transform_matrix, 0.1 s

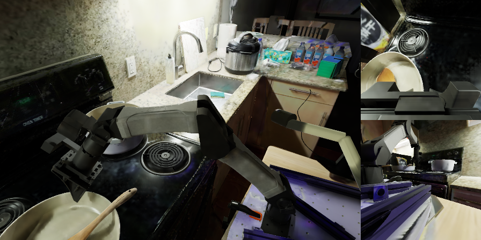R 502 280 124, 43 45 -78, 44 -86 -25, 46. Camera 65 471 629, 42 -72 -55, -86 -51 0
matrix: 0.786 0.443 0.432 0.502 0.236 -0.860 0.453 0.280 0.572 -0.254 -0.780 0.124; gripper: 0.046

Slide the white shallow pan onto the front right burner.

matrix: 0.785 0.446 0.430 0.506 0.233 -0.856 0.462 0.286 0.574 -0.262 -0.776 0.112
